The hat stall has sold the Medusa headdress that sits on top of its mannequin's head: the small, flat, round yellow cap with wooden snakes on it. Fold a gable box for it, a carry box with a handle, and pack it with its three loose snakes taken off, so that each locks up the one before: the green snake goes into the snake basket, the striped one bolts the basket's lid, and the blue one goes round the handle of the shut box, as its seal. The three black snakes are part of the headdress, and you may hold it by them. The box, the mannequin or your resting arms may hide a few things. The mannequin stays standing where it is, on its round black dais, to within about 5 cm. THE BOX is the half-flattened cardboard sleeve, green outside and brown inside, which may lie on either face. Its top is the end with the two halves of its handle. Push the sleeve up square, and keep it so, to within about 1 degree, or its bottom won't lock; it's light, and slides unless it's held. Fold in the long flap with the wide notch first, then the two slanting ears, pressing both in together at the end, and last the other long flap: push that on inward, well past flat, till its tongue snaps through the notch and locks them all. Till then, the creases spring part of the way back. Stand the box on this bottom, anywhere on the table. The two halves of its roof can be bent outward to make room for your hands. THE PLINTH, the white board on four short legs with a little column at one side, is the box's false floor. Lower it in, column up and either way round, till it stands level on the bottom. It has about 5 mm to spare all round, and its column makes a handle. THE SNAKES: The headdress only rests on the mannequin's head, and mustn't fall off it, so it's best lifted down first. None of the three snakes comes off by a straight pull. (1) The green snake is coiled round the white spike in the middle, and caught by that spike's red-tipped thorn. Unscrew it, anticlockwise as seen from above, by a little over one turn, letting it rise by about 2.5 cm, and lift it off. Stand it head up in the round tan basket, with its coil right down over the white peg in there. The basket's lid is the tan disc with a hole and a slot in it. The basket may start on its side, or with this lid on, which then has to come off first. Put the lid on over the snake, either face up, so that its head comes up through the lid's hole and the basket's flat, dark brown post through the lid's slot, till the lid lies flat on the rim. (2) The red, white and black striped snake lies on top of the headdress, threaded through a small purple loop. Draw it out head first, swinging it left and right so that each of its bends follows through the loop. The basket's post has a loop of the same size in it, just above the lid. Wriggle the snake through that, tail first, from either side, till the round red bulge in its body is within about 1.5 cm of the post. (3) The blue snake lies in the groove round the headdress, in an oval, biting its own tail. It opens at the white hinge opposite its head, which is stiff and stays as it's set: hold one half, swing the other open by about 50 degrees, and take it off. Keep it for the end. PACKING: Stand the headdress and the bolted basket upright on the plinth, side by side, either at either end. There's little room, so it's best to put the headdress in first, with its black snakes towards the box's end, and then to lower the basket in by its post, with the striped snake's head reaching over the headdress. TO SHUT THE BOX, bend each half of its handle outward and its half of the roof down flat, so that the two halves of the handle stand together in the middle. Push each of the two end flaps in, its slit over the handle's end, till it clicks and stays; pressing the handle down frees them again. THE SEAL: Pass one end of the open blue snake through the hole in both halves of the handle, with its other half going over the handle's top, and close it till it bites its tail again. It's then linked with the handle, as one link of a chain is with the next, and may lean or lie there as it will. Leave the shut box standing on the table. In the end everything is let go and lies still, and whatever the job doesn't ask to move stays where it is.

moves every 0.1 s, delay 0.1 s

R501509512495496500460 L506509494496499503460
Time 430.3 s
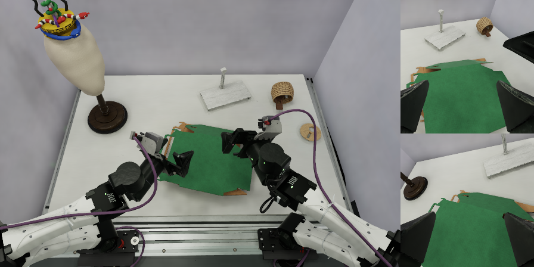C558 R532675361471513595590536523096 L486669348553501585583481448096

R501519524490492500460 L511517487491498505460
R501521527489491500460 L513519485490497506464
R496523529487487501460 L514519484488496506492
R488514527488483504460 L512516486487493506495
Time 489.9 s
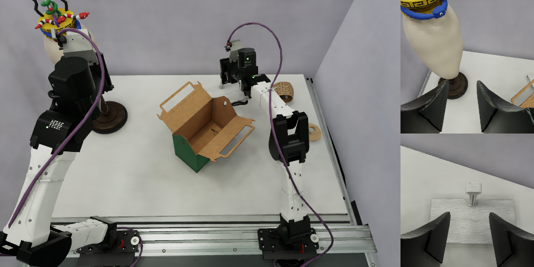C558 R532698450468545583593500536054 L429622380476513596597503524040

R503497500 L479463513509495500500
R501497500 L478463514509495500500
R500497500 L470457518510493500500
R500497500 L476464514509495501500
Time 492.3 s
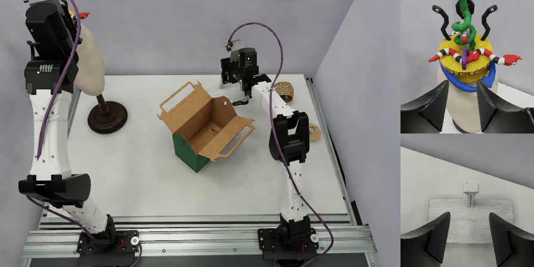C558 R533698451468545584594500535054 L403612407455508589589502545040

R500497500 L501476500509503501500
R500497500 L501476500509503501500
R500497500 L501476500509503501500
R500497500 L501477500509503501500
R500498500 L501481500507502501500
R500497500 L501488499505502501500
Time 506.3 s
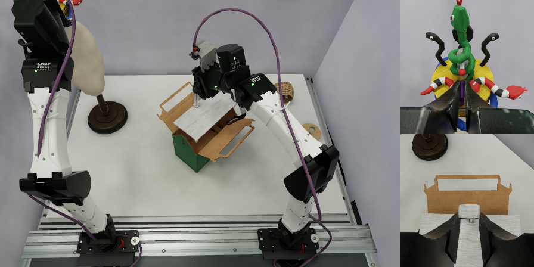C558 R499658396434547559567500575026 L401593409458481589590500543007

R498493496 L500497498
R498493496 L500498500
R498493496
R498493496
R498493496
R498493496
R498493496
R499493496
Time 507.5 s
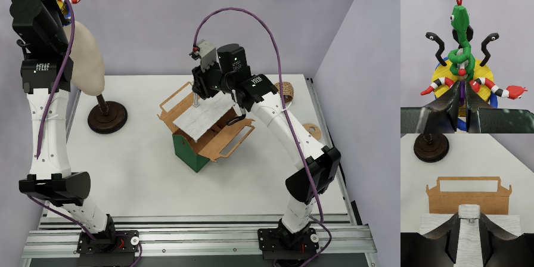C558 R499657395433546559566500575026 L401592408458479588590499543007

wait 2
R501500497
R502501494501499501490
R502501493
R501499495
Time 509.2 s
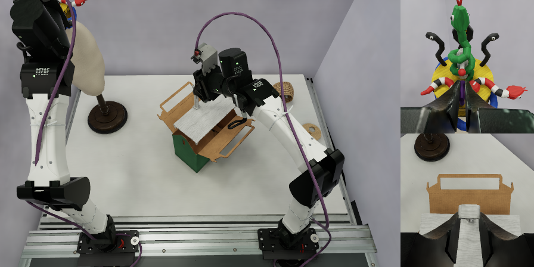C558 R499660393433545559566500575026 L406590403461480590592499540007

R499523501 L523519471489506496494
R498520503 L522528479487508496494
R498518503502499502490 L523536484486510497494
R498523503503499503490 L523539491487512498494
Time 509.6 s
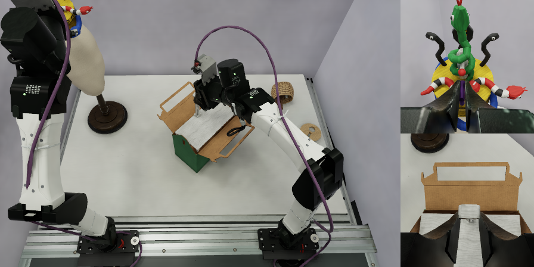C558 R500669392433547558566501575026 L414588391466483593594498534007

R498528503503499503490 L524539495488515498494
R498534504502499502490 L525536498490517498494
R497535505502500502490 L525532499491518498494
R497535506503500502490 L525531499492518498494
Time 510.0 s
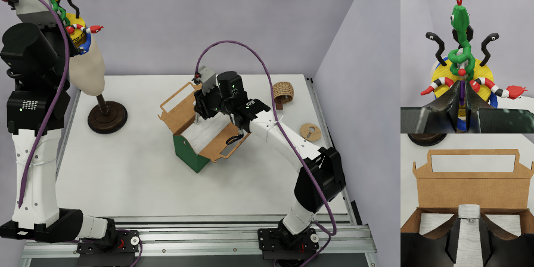C558 R500680392433547557565501576026 L419595385477490597597500523007

R497538507503500502490 L524530499493518498494
R497539507503500502490 L523530499493518498494
R497539508502500502490 L521528499494517498494
R497530508 L515520502495513498494
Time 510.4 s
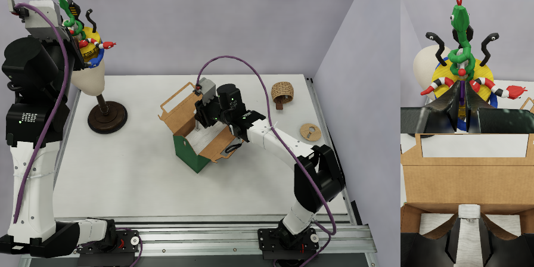C558 R500691391432545558565501576026 L426602382493495600600501507007

R497528509 L516520502495513498494
R497526508 L516520501496514498494
R498522507 L512520503495511498494
R499525505 L512519502496511498494
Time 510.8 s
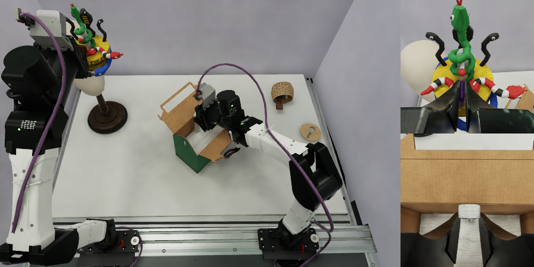C558 R499696392432543559565500576026 L430606380504498600600502496007

R499526504 L512514502497510498494
R500527504 L512517502496510498494
R500525504 L509513503497508497494
R500524504 L507511504497507497494
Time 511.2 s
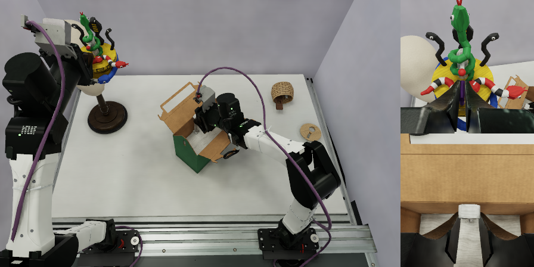C558 R499699392431542559565500576026 L433609378513500599599502487007

R500523504 L506512505497506497494
R500523504 L506513505497506498494
R500525503 L507514504497507498494
R500525503497500498490 L506513504497507498494
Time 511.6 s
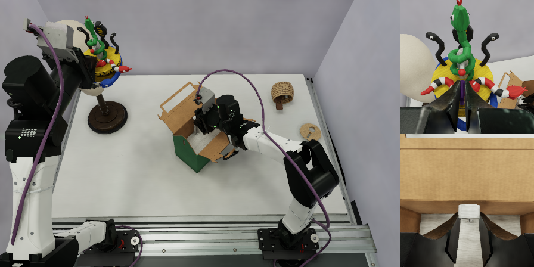C558 R499701392431542559565500576026 L435611377519501598598501481007

R501523503497500498490 L505510505498505498494
R501520503 L503507506498503498494
R501518502 L501506507499502498494
R501518502 L501505508498502498494
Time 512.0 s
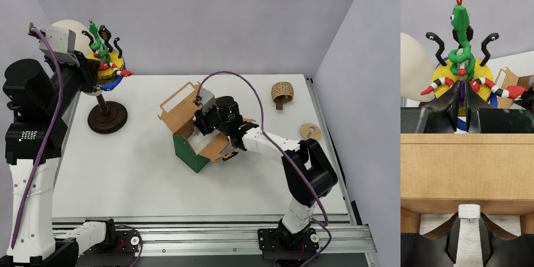C558 R499703392431542559565500576026 L437612376523502597597501477007

R501518502 L500506508498501498494
R501518502 L500506508498501498494
R501517502 L499506508
R501517502 L499506508
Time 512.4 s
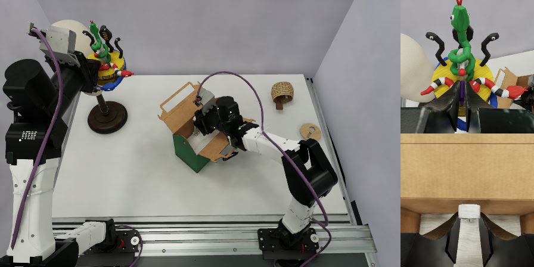C558 R499703392431542559565500576026 L437612376524502597597501476007

R501516502 L499506508
R501513502 L499505508
R501511502 L499506508
R501512502 L499506508
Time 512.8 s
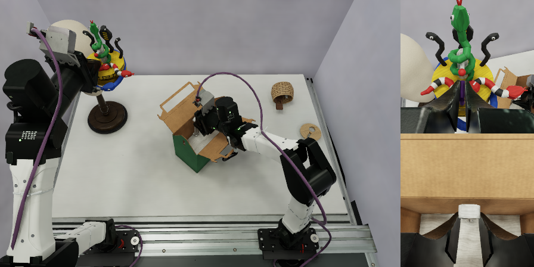C558 R499705393432543559565500576026 L437612376524502597597501476007

R501511502 L499505508
R501511502 L499505508
R501511502 L499505508
R501511501 L498505508
R502511501 L498505508
R501510501 L498505508
R501508501 L499505508
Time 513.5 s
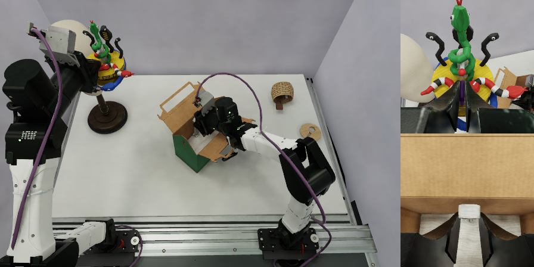C558 R499706393432543559565500576026 L437612376524502597597501476007

R501507501 L499505508
R501507501 L499505508
R501507501 L499505508
R501507500 L499506508
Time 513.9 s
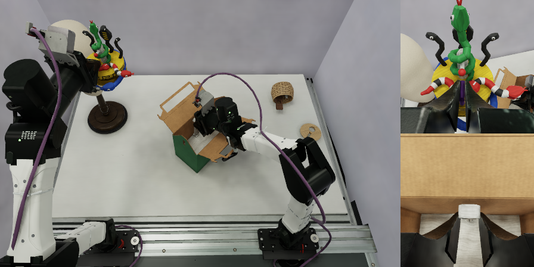C558 R499706393432543559565500576026 L437612376524501597597500476007

R501507501 L499506508
R501507500 L499506508
R501507500 L500506508
R501507500 L499506508
R501507500 L499506508
R501507500 L499505506
R501507500 L500504505
R501507500 L500504505
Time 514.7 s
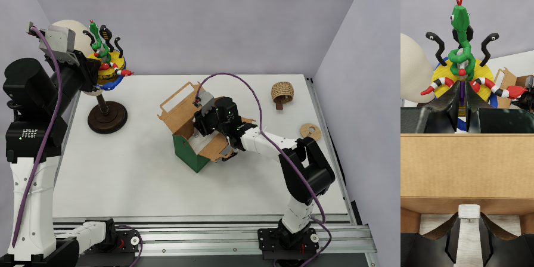C558 R498706393431543559565501576026 L437613377524502597597500476007

R501506500 L500504505
R501506499 L500504505
R501506499 L500504505
R501506499499500499520 L513508497499504499494
R501506499499500499520 L526511489499508499494
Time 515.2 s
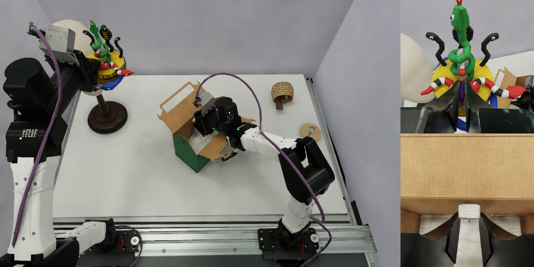C558 R498706393431543559565501576026 L437613377524502597597500476007

R501506499499500499520 L537514481499511499494
R502505499 L532506479500510499494
R506490495 L529500476503508499494
R509475492 L527499476503507499494
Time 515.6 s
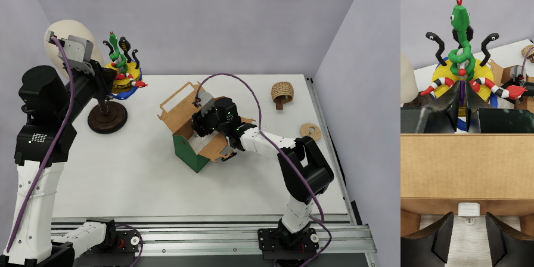C558 R498707393431543559565501576045 L447618373535505594594498465007

R512461490 L534506475502509500494
R512458491 L528506481501508500494
R515446496501500499500 L526506482501507500494
R518442501500500498500 L525506483501506500494
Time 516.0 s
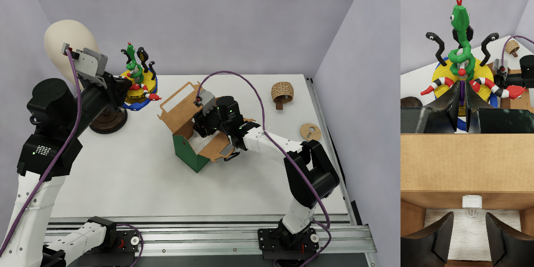C558 R500702390432545557565502576045 L457620366546504589589499454007

R522442503498500496500 L532508479501507500494
R520453500498500496500 L526505481501506499494
R524458501497500495500 L524505482502505499494
R527463502495499493500 L523504483502505499494
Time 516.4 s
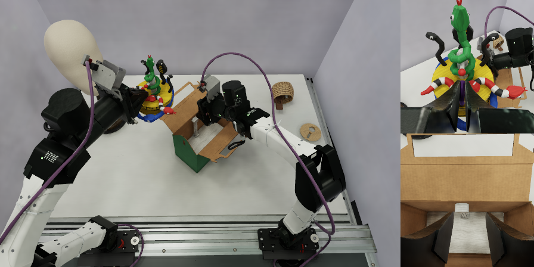C558 R504688393433546558566501575045 L468624360556505583583498444007

R532460507494499491500 L529507481502506499494
R527467506495499493500 L524504484502506499494
R530485508494499492500 L524506486502505499494
R534504508491498491500 L524506486502504498494
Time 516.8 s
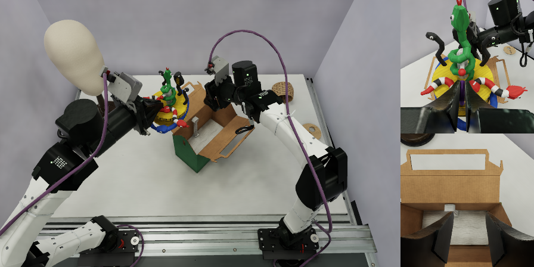C558 R511674398435547559567499575045 L478627354564505576577499436007

R539506515490498491500 L531508483502506498494
R533501513493498493500 L525505485502505498494
R532499512495498494500 L523505488502504498494
R531501510496496495500 L524506490502504498494
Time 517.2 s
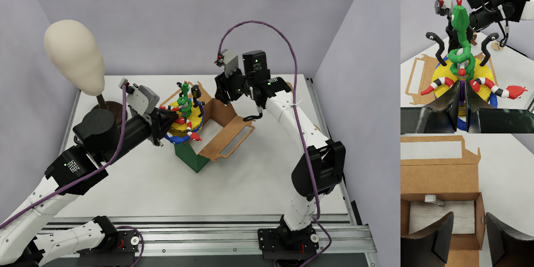C558 R521675405439555557568499574045 L487631349571505570570499429007

R535502516496496496500 L531510487502506498494
R531502513496497497500 L528510488501505499494
R533503514496498497500 L529512490501505499494
R530502512496497497500 L529513492501504499494
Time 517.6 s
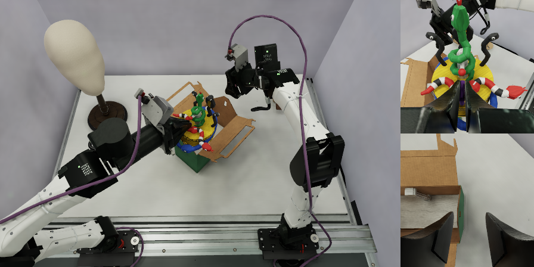C558 R531677411440558555568499574045 L496635344577504564564499423007

R533500517497496497500 L534514490501506498494
R529500512497497497500 L528511491501505498494
R533504509496497497500 L529512491501505498494
R533506505495496497500 L530512491502505497494
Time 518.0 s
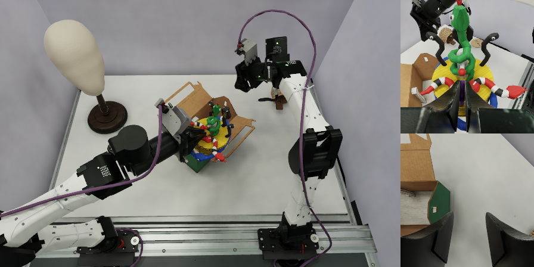C558 R540678419442560555568498574045 L506641341581505558558499419007

R536504508495495498500 L536514488502507497494
R531503504495496498500 L529511491501505498494
R528510486494494499500 L529512491501505498494
R524515468492491499500 L530511490502506497494
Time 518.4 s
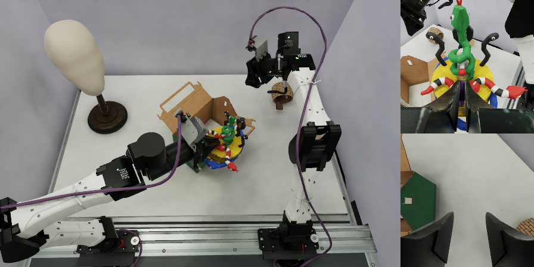C558 R551680425443562553567498574045 L515648338585506552552499415007

R524516457493488500500 L536513486502508496494
R519505462495490500500 L529511489501506497494
R519495459498490501500 L530514489501507498494
R515490456500490502500 L530513488501508497494
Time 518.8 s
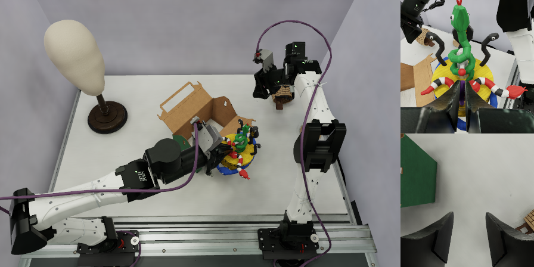C558 R558691418441567544562504578045 L524654336588505547547499412007

R514496447498488502500 L536514485502509497494
R512495454498490502500 L531513485501508498494
R513497456498490502500 L530517486501508498494
R513501454497490503500 L529518488502508497494
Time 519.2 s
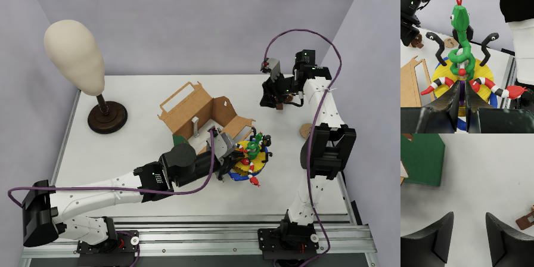C558 R564693409438568539557505582045 L534660333591505542542499409007

R514506447495489503500 L532520489502509496494
R512501454496491503500 L528517489502508497494
R511499454497490503500 L527519489501508498494
R510500452497489503500 L526518489502507497494
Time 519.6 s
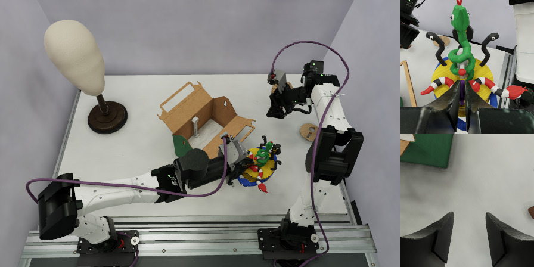C558 R569698399435569532551508585045 L542669332593506536536498407007

R512503446495488504500 L529520490502507496494
R510500453495491504500 L525518491502506497494
R509501452495491504482 L523523492502506498494
R508502449495490504482 L522523494502506497494
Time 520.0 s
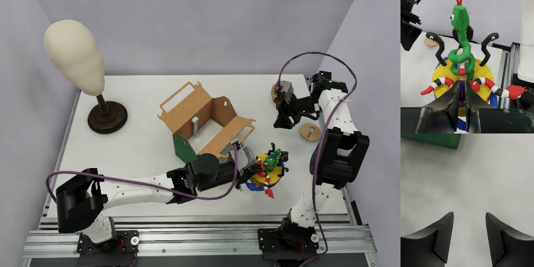C558 R575702390433570526545510589043 L549678332595506532532498405007

R510503444494489505486 L525524495502506496494
R507499452495491505500 L521520495502506497494
R507499452495491505500 L520523496502505498494
R506501449494490505500 L520519498502505496494
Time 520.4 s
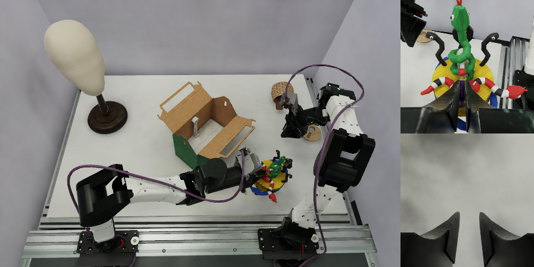C558 R581707380432570519539512591028 L555689332596507528528498404007

R509503444493489505500 L523520500503505495494
R507499451494492504500 L520515500503504496494
R508502451494492503500 L522514500503504496494
R507506449493492503500 L525508502503504494494
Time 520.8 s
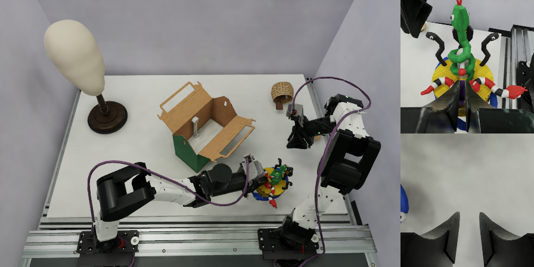C558 R585712371429569514532515593028 L559702332597510524525497403007

R510510445493491503500 L530507504504505491494
R508506452493493502500 L525503504504504492494
R506508456494494502500 L523508504503504494494
R503510459494495502500 L521506505503503494494
